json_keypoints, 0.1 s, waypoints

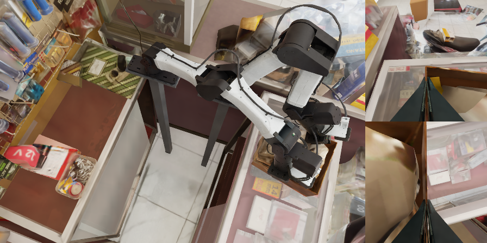R 211 419 143, 13 33 -94, 97 -23 5, 4. L 33 541 152, 1 76 -65, 100 -2 -1, 3. Camera 494 158 1049, -36 -14 -92, -36 93 0
{"right": {"points": [194.9, 379.9, 255.6, 198.8, 422.2, 142.7, 222.5, 416.6, 144.0]}, "left": {"points": [31.4, 449.9, 230.4, 44.4, 540.8, 152.3, 21.4, 541.3, 152.5]}}

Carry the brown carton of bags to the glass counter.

{"right": {"points": [193.7, 378.7, 229.9, 191.4, 419.3, 116.6, 211.1, 415.4, 116.6]}, "left": {"points": [28.3, 445.9, 207.0, 37.9, 531.2, 122.5, 17.9, 531.1, 122.5]}}
